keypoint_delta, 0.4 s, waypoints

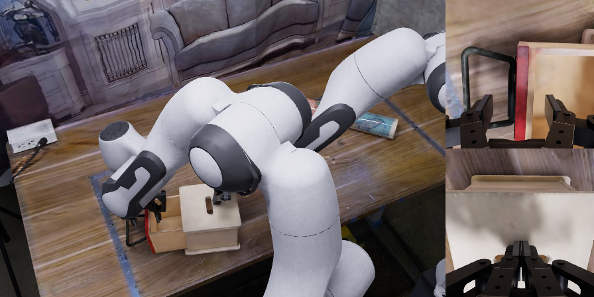R -13 1042 830, -19 98 -3, 13 -1 -99, 1. L -201 1095 804, 11 99 1, 98 -11 16, 50. Camera 1178, 0 72 70, 100 0 0

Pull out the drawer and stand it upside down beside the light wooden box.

R505511499499500496498500505 L504504501461504493540496507
